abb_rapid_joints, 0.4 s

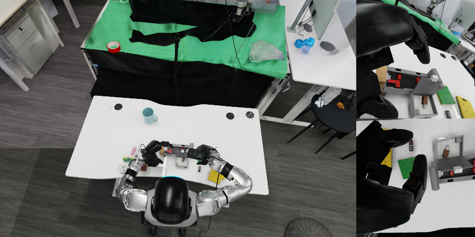R joints -51 -72 60 -28 30 53 6, 254 -117 161, -38 42 -83, 92 25 -29, 27, tips -10 67 131, -8 103 129, -48 45 63. L joints -18 31 -24 15 10 -23 -11, 285 48 141, -14 -70 -70, -73 55 -40, 84, tips 1 -38 133, -3 -136 132, -40 -46 63. Camera -133 -16 1255, 51 1 -86, 5 -100 2
T_ROB_R: MoveAbsJ [-51.1,-71.9,59.7,-28.3,29.5,53.1,6.2], vmax, fine, tool0;
T_ROB_R: g_MoveTo 27.0;
T_ROB_R: Set_thumb [-9.5,66.6,131.1];
T_ROB_R: Set_index [-8.0,103.1,128.9];
T_ROB_R: Set_middle [-47.7,45.4,62.5];
T_ROB_L: MoveAbsJ [-18.2,31.0,-24.0,15.3,10.2,-22.7,-10.7], vmax, fine, tool0;
T_ROB_L: g_MoveTo 84.1;
T_ROB_L: Set_thumb [0.9,-37.7,132.6];
T_ROB_L: Set_index [-2.6,-136.0,131.7];
T_ROB_L: Set_middle [-40.0,-46.1,63.0];

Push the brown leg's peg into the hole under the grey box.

T_ROB_R: MoveAbsJ [-44.9,-79.1,55.7,-31.3,32.7,44.4,4.8], vmax, fine, tool0;
T_ROB_R: g_MoveTo 33.6;
T_ROB_R: Set_thumb [-9.5,66.6,131.0];
T_ROB_R: Set_index [-8.1,103.4,128.9];
T_ROB_L: MoveAbsJ [-21.9,30.1,-28.3,19.1,28.0,-34.6,1.6], vmax, fine, tool0;
T_ROB_L: g_MoveTo 59.8;
T_ROB_L: Set_thumb [2.4,-47.7,133.3];
T_ROB_L: Set_index [-0.2,-127.0,132.6];
